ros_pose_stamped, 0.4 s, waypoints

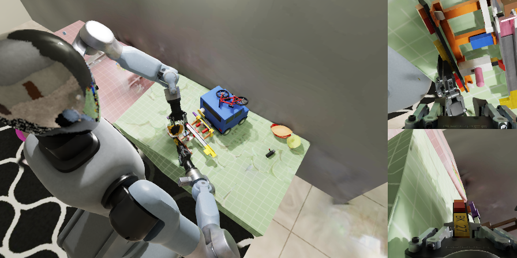R 377 68 42, 40 91 -11, 41 -8 91, 20. L 404 61 125, -33 -56 -76, 86 -50 0, 37. Camera -15 -393 1122, 41 36 -84, 67 -75 0
right_pose: {position: {x: 0.3770, y: 0.0678, z: 0.0419}, orientation: {x: -0.302, y: -0.680, z: -0.668, w: 0.001}}
right_gripper: {position: 0.0199}
left_pose: {position: {x: 0.4045, y: 0.0606, z: 0.1254}, orientation: {x: 0.814, y: 0.467, z: -0.299, w: 0.173}}
left_gripper: {position: 0.0373}

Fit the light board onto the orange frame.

right_pose: {position: {x: 0.3772, y: 0.0680, z: 0.0436}, orientation: {x: -0.300, y: -0.682, z: -0.667, w: -0.002}}
right_gripper: {position: 0.0312}
left_pose: {position: {x: 0.4047, y: 0.0603, z: 0.1256}, orientation: {x: 0.814, y: 0.467, z: -0.299, w: 0.173}}
left_gripper: {position: 0.0374}
